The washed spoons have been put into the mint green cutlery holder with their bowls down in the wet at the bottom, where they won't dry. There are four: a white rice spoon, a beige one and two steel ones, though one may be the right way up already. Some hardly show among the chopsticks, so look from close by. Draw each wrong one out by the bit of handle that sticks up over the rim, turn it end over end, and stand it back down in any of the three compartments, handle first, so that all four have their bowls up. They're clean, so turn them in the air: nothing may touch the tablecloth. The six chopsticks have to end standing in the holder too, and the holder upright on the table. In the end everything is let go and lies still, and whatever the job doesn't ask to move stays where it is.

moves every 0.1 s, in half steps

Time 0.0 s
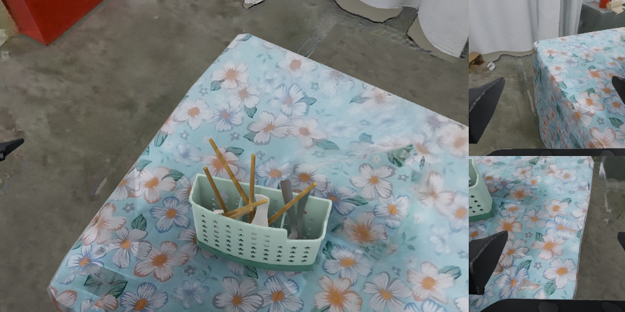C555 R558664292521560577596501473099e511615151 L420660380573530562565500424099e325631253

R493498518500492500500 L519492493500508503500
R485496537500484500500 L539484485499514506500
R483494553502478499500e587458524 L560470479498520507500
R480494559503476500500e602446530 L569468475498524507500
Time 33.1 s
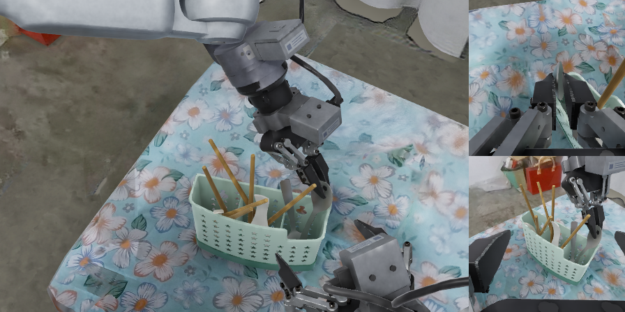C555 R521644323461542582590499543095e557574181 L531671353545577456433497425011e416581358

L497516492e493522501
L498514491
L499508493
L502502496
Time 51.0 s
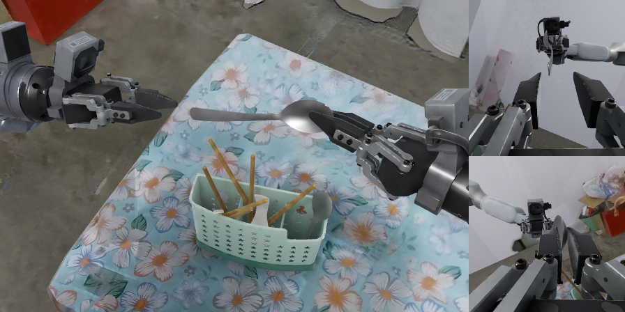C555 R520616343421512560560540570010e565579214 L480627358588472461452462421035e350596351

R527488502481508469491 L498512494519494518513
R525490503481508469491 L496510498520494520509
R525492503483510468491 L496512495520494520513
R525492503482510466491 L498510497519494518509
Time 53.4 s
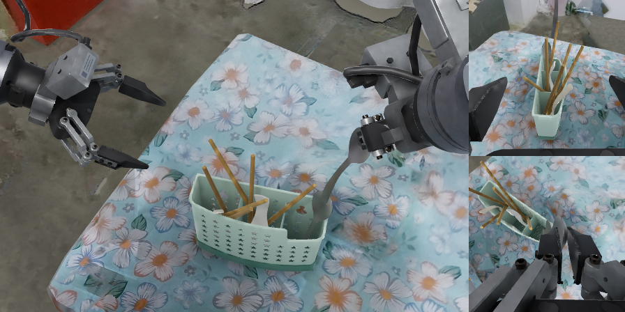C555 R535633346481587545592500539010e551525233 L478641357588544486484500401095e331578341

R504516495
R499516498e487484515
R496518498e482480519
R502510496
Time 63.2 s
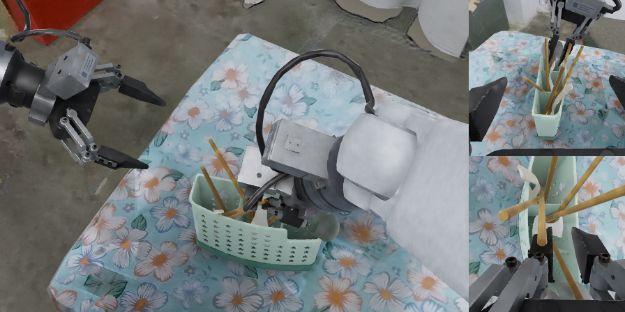C555 R510671351467587536526471592020e553547258 L478641357588544486484500401095e331578341

R496510505
R500506503501500502480
R501502502502500499480
R501498502502500499489
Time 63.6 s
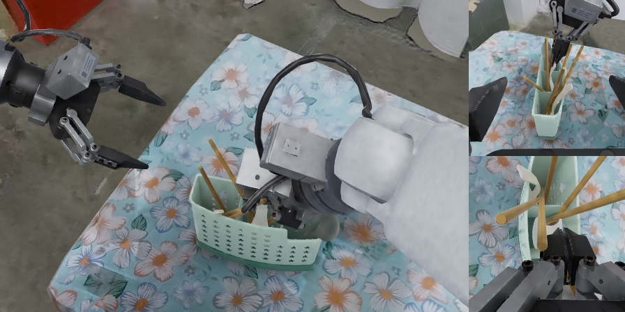C555 R510673351467587536525471592004e554549258 L478641357588544486484500401095e330578341

hold
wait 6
R509486505495500509497 L499498498508500497500
R517472509491500517497 L498498497514500495500
R525446516494504512497 L497498490519498493493
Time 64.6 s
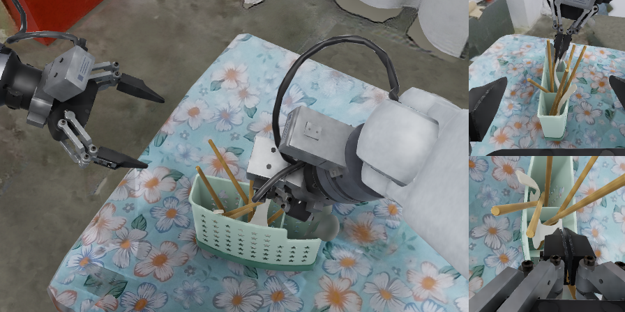C555 R511669352461586532527477593004e554549257 L477641357590543490485508402094e329578340

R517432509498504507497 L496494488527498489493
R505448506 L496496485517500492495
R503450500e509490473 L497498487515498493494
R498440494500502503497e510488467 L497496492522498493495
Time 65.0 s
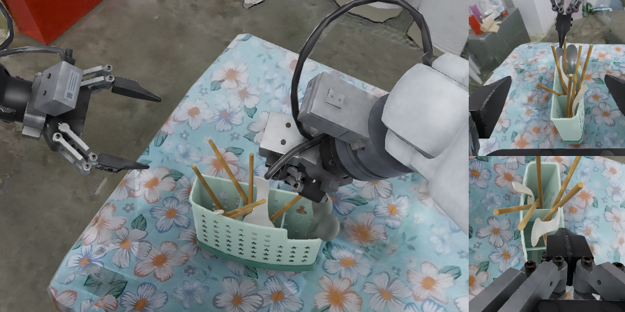C555 R513658352459585532529478593001e555545253 L477639356592539498487525404086e327579338

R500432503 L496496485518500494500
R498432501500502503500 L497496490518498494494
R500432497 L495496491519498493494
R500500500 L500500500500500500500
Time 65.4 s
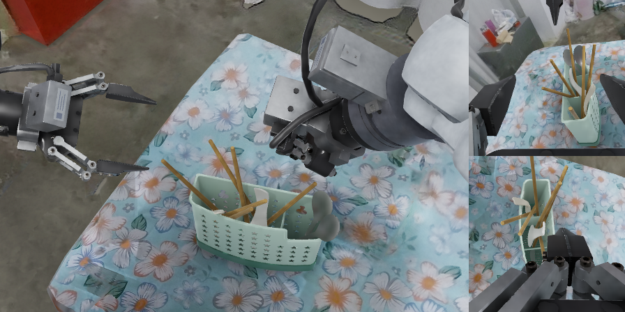C555 R514645352459585534530478593000e555541248 L476639354594535503490536407080e325579336

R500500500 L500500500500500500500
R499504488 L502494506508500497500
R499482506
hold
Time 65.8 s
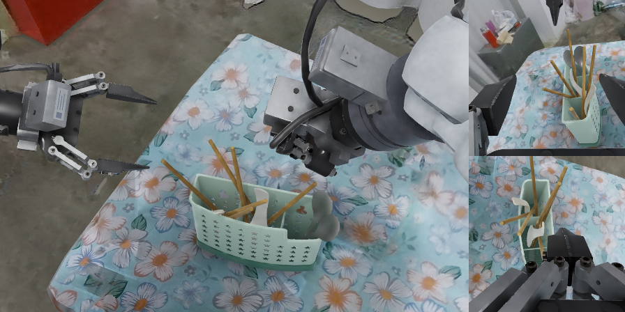C555 R514646352459585533530478593000e555540248 L476638355594534504490538408079e325579336

hold
hold
R499510498495500496514
R499520498491500495506
R496536501483498488507
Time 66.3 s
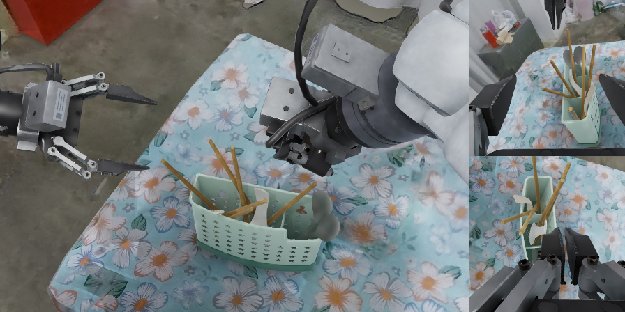C555 R514648352462588529530482594006e554540251 L476638354594534504490538408079e325579336

R496550501478498482500
R492550503479496483508
R497544502482498486507e473514556
R502536503485500487505
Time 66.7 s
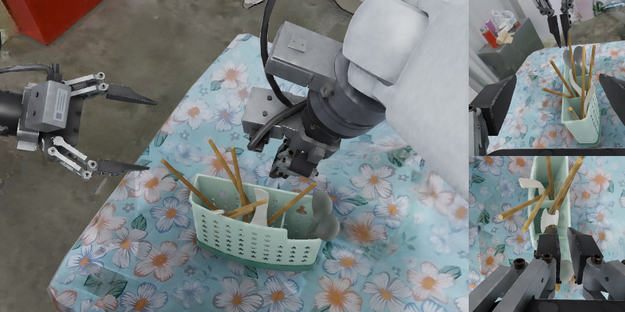C555 R513657352472595516527492596012e548541263 L476638354594534504490538408079e325579336

R498518504492500493500
R497514502494498495506
R501518502492500493506
R497520502492498493505
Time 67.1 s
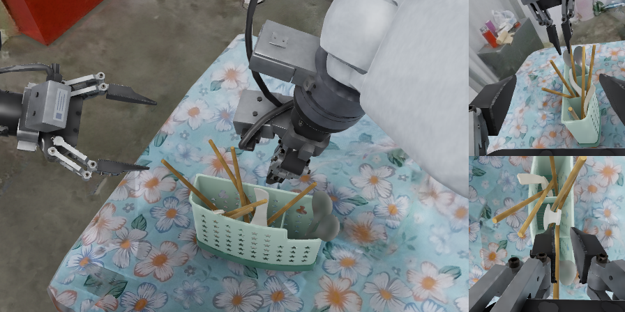C555 R512660352476596510526496596018e544542268 L476638354594534504490538408079e325579336

R500518500494498495500
R502516499494500495500
R500516500492500493500
R498516501494500495500
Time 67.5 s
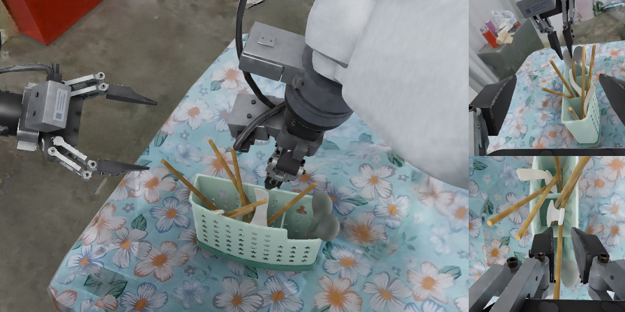C555 R512663352479598506525500597019e542543272 L476638354594534504490538408079e325579336

R498510501e499516508
R502504499e506512501
hold
hold
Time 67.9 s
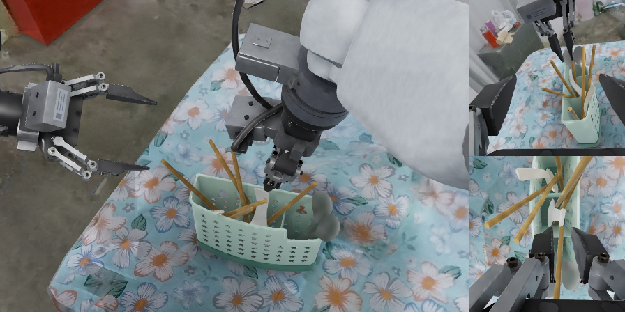C555 R512664352480598505526500597019e542544273 L476638354594534504490538408079e325579336

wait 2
R498516504500496500500
R496532508498494501500
R489542506
R492538503
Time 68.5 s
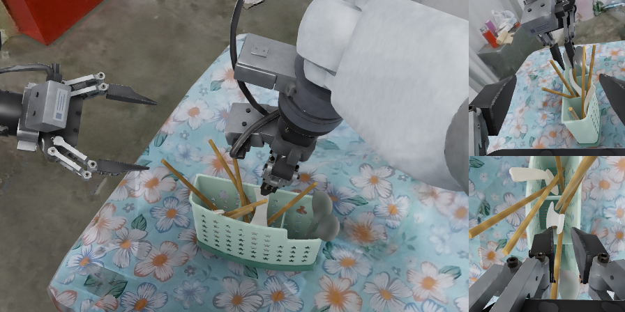C555 R511670353479598504523501597019e541548276 L476638354594534504490538408079e325579336

R495526504e508530504
R496520505e508530501
R496516508
R499516508
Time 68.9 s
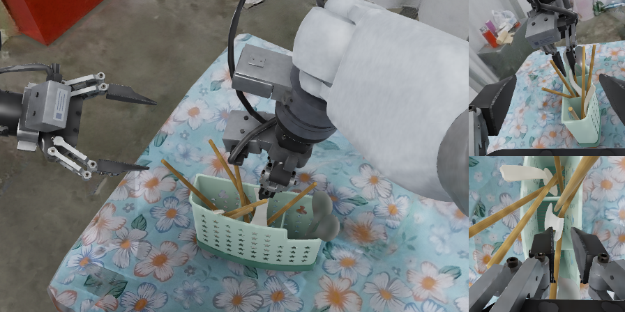C555 R511674354479598504523501597019e542553277 L476638354594534504490538408079e325579336

R498512507
R499506508
R503504513
R504502515e502520503
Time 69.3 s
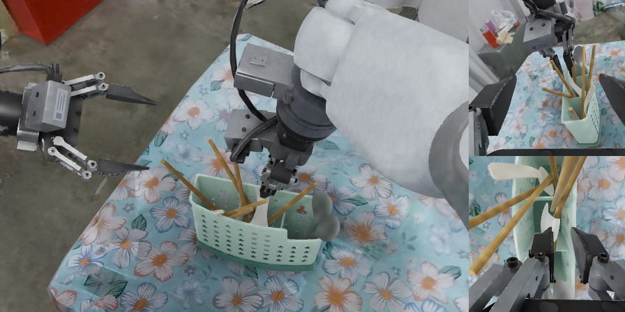C555 R511675356479598504523501597019e541555278 L476638354594534504490538408079e325579336

R500502510e506520501
R498500507501500502481
R500500503500500500481
R500500500500500500489
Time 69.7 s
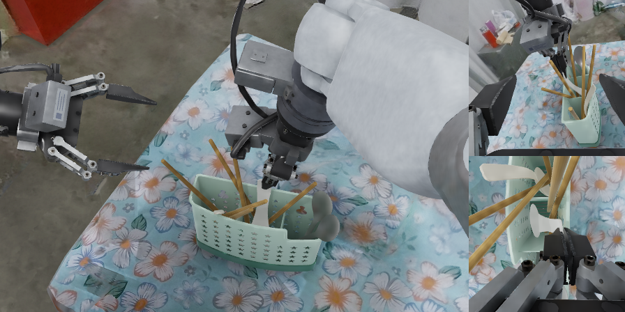C555 R511675357479598504523501597004e542557278 L476638354594534504490538408079e325579336

hold
hold
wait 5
R504482499502506503497
R509464498505512506497
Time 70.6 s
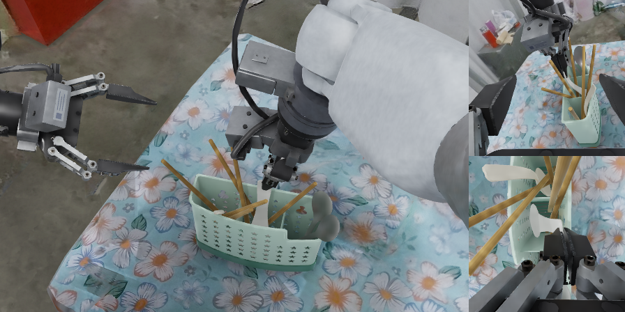C555 R512673357478597505526501597004e543556276 L476638354594534504490538408079e325579336

R510440500506512505497
R504426502506510501497
R501442504504506502497
R501442504502504503497e514486476
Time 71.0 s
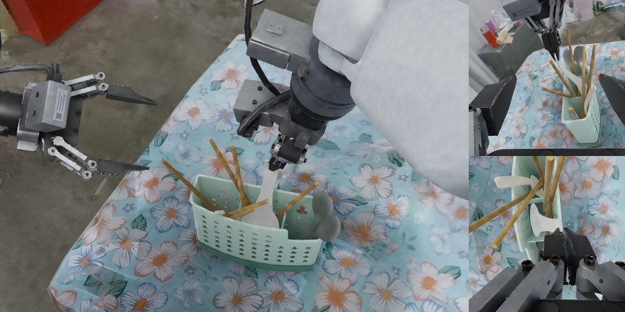C555 R513662357477597509532498595004e546550270 L476638354594534504490538408079e325579336

R504436499502504503497e515484473
R501430507504504502497
R502428506502504503497 L498498501497502500500
R504428505502502506497 L500494503494502499500
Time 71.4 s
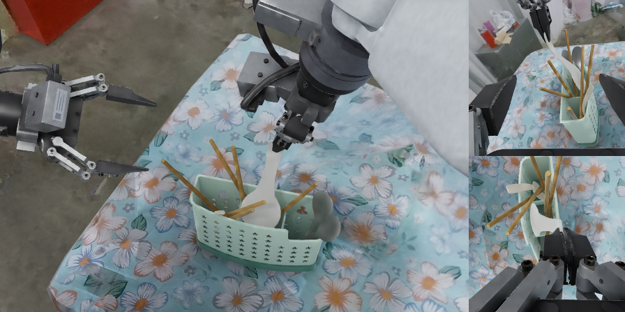C555 R514649357475596511534498594004e548546266 L476639354594534502489537408079e325579336

R509422508504504505497 L499490506494502499500
R506446508 L501490504
R504446505504502505497 L498488507494504499493
R507436499503502508497 L498486507492506499493
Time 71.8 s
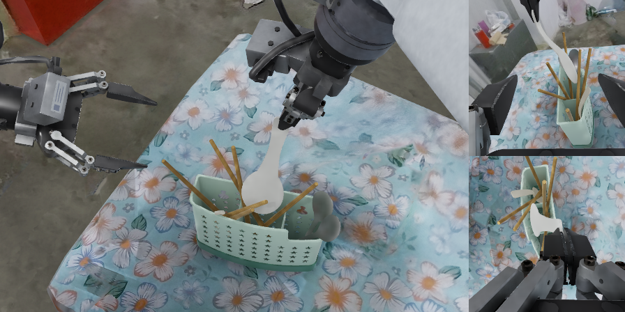C555 R515638357473595513536498593004e548541263 L475637355594534498487532406076e325579336

R511418504503502508497 L499482511492506499495
R506444505 L499488508494504499500
R505446504505502506497e508492481 L499486508493506498495
R506436498506502508497e512492473 L499486506490508497495
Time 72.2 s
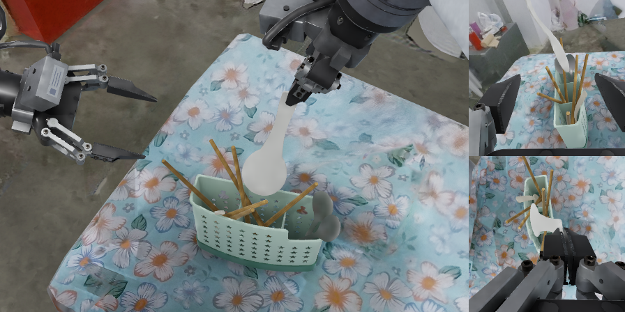C555 R516626357469594515537498593004e549538259 L475635356594533492483527405071e325578336

R511418501506502508497 L500482513492506499500
R504446502504502505497 L499488508494504499500
R506456501507504512497 L499484508492506499495
R505454494510506520497 L499480508486510498495
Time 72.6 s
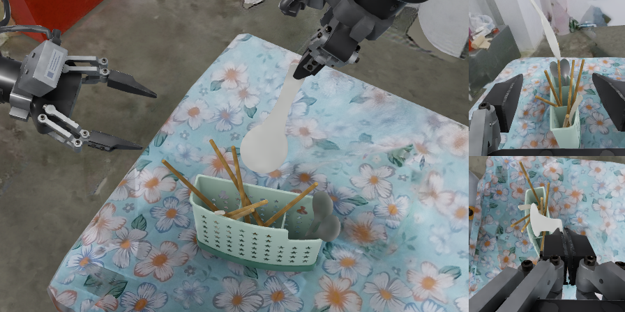C555 R518616356462591519539497592004e552538253 L475633357594532485478520404067e326578337

R505468491515510529497 L499472516486510495492
R497492487516510533497 L498476517485508497494
R497512480514510535497 L497476515486510498492
R495512481514510535497 L497476515486510498494
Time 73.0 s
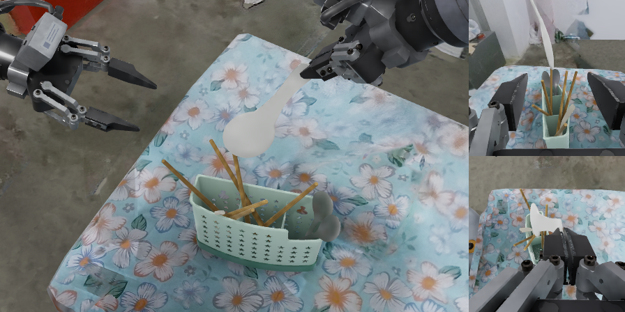C555 R518614354445577532547497588004e559546241 L474628359593528475471510405058e329578340

R494508482515510536497 L498476517485510497492
R495510484513512536497 L497478515485510497495
R497510482513512536497 L498476517486510498492
R495510484514510535497 L497476515486510498494
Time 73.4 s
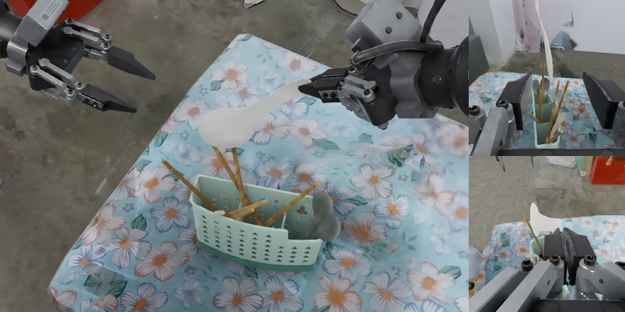C555 R517616351431557544555501584004e564557229 L474624361591523465464499407049e333578343

R497510482514510535497 L497474515485510497492
R497510482514510535497e510564451 L497476515483510498494
R499510483515512536497e507564454 L497478515484510499492
R499508486515512536497 L497478515486510498494e520514513
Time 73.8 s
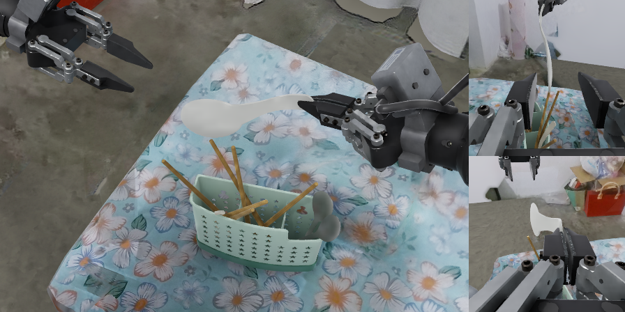C555 R517619348424533555560506580004e566569220 L473619363588517455456489411041e337579346

R499510483514512535497 L497478515485510497492e520516513
R499510483514512535497 L497478515483508498494
R501512482514510535497 L495480514483508498492
R499512483514510535497 L495476514485510497495
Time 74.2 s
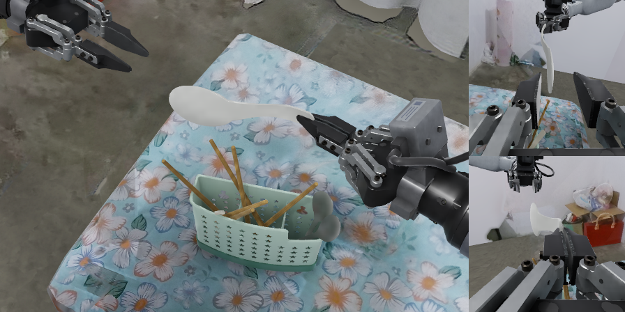C555 R516620345423507563564514576004e566577215 L472615365584510447450479416032e341581349

R502514483514512535497 L499480511486510498493
R502514483514512535497e493556488 L503480510486508498495
R502514483514510535497e491560492 L508484504490506497495
R503510485514512535497 L513488497493504498500
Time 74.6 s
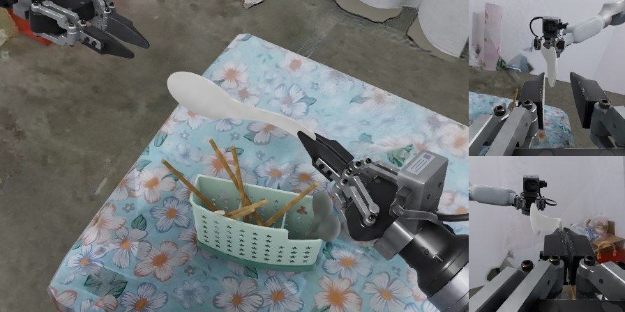C555 R516622342430481569566522572004e564588214 L474612366582505442445473421026e346582352

R503512488512510531497 L517492489494504499500
R500512487511508527497 L517496487
R501508492510508523497e486550495 L516496488
R499506496505504514497e488540491 L513494487
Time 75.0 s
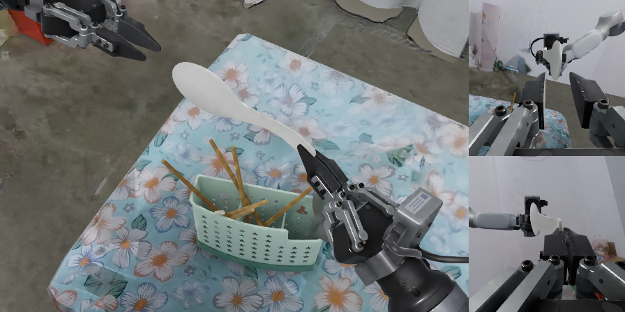C555 R515625339439465571565529570004e562596214 L477612364581504442445472422025e348582353

R502500499503502508497 L512494486
R504494499504502505497 L513494487e502512499
R502498499504502505497 L513494487e502512499
R500500500504502505497 L513496487
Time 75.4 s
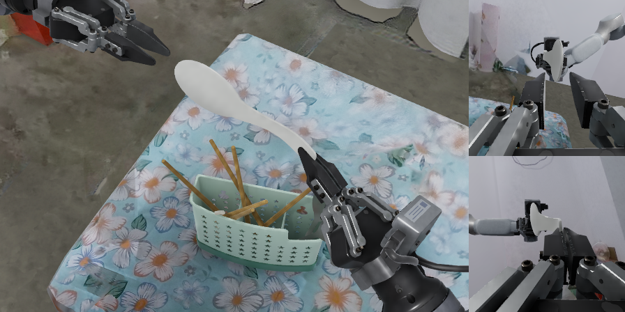C555 R515624339441462571565530570004e561599213 L480612363581504442445472422025e349584353

Re494520492 L505496491
Re494516489 L501496494
R504496502 L499496498
R503496500 L499496498
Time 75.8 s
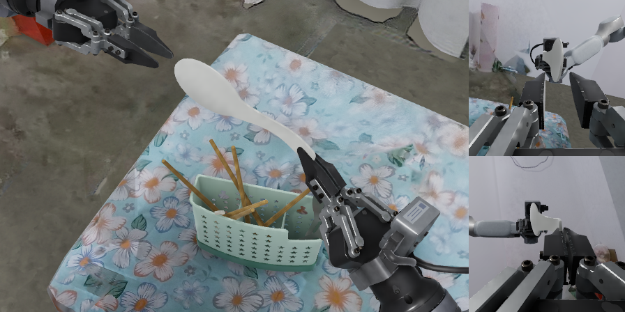C555 R515624339442461571565530570004e560601212 L480612362581504441445472422025e349584353

L499496498
hold
hold
hold
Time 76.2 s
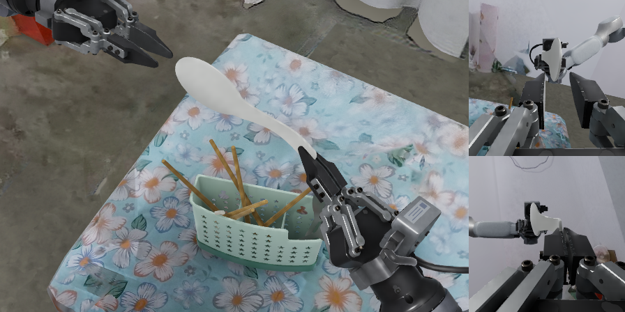C555 R516624339442460571565530570004e560601212 L480611362581503441444472422025e349584353

hold
hold
L510498487506502495500
L520498477511502491500
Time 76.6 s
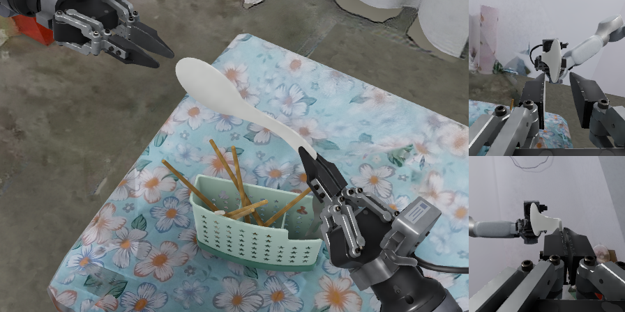C555 R516624339442460571565530570004e560601212 L481611361581503441443475421025e349584353

L518498478508502494500
L515500483
L516500488
L517500487
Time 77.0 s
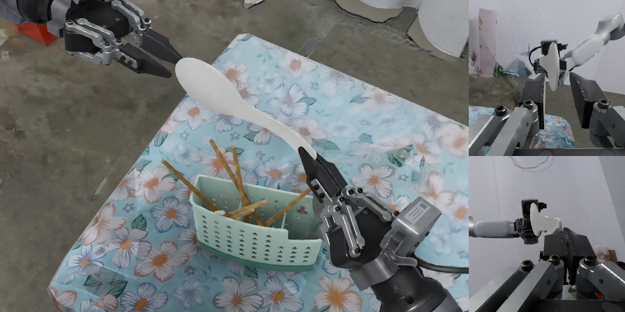C555 R516624339442460571565530570004e560601212 L484611358580503441443478421025e350584354

L516500488
L513500490
L513500490
L513502490
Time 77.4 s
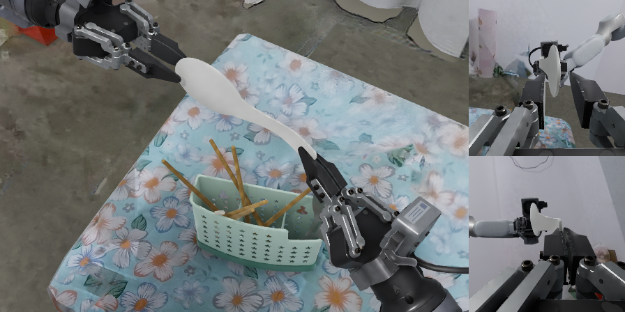C555 R516624339442460571565530570004e560601212 L487611356580503441443478421025e352584354

L511502491
L505500494500500500475
L503500498500500500475
L502500499500500500485
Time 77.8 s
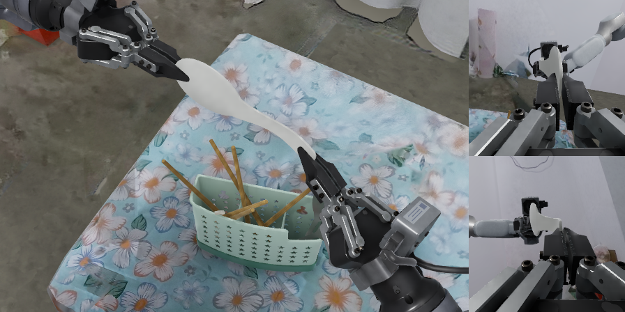C555 R515624339442460571565530570004e560601212 L488611355580503441443478421007e352585355

L500500500500502500494
L500500500500502500494
L500500500500500500494
hold
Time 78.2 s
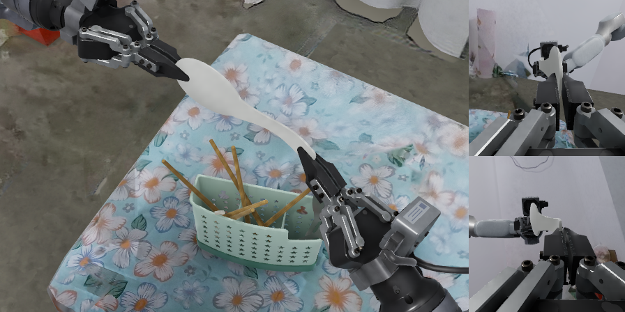C555 R515624339442460571565530570004e560601212 L488611355580503440442478421007e352585355

hold
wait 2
R501500502498500501515
R501500502498500501515
R500500500500500500512
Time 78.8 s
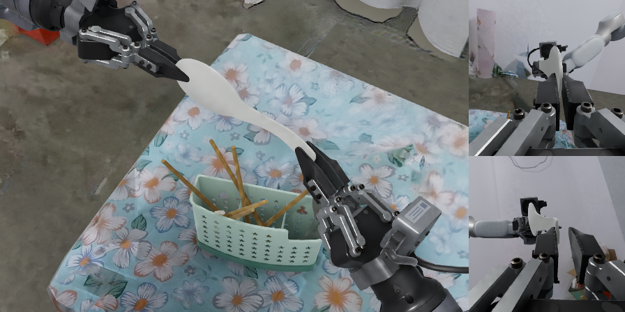C555 R516624339442461571565531570016e560601212 L488611355580503440442478421007e352585355

hold
hold
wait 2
R515512481500500500507
R532524460499500498507
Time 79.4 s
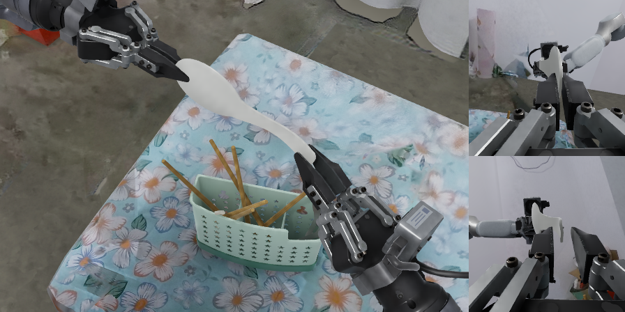C555 R517625336441460570564530571021e560601211 L488611355580503440442478421007e352584355

R536532465494502489514 L503504500502502503494
R526528478490502480510e499486460 L507508499506502508494
R511520489486500475515e501480462 L517512499516506518494
R509514493486502475510 L523516497522510526494
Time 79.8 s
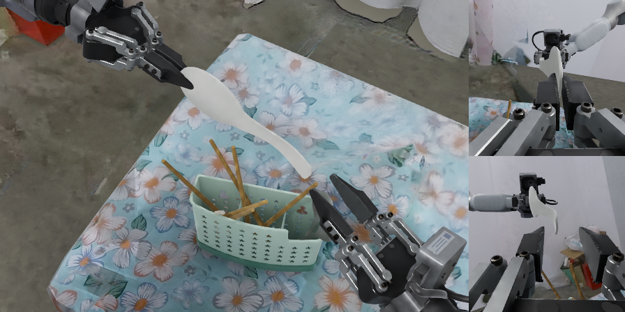C555 R522632332437475574569526568037e560597204 L490614354577515438442478422007e355582356

R505512494486500475515 L529514498525510526494
R505514494486500475511 L527518502524510527494
R505516494488500474515 L526520500525510529494
R502514493488500474511 L526518500525510529494
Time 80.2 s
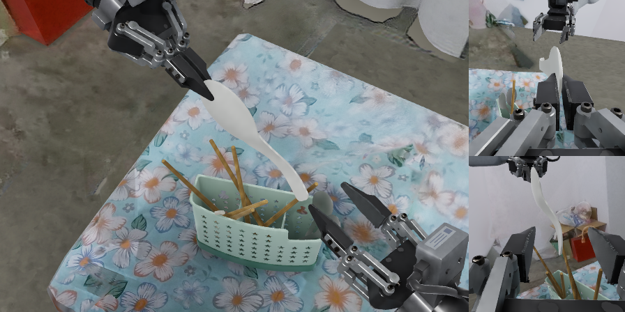C555 R523636330435495575573519565054e561591198 L495618353567541438440479422007e364574359

R504514495486500475515 L526518500525510529494e557470514
R502514493486500475510 L526520500525512529494e563472512
R502516493485500474515 L528514501525512526494
R502516493486498473511 L530514502526510528494
